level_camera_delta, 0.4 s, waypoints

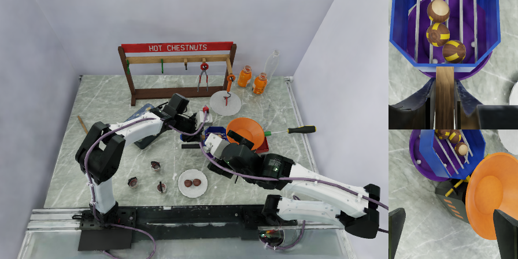R 148 743 362, -31 62 72, 49 -54 68, 88. L 51 842 475, 80 60 2, 5 -3 -100, 16. Camera 953, 3 85 52, 100 -3 0

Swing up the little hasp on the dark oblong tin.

R500500500500501501501 L500482496503502501485
